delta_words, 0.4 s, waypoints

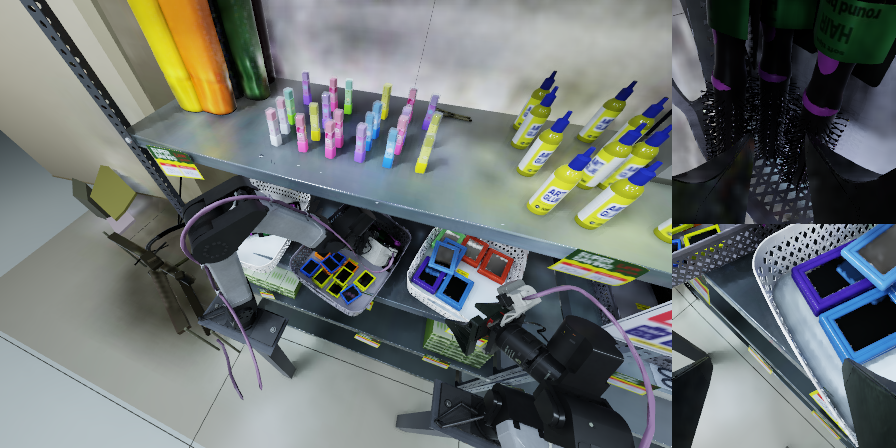R 288 563 189, -40 37 84, 91 6 41, 86. L 69 654 478, 49 71 51, -39 70 -60, 33. Camera 700, 0 79 62, 100 0 0

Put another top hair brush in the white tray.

R right 3 up 5 away 2 tipaway 3 tipright 2 open 1 L down 1 near 1 tipaway 0 close 1
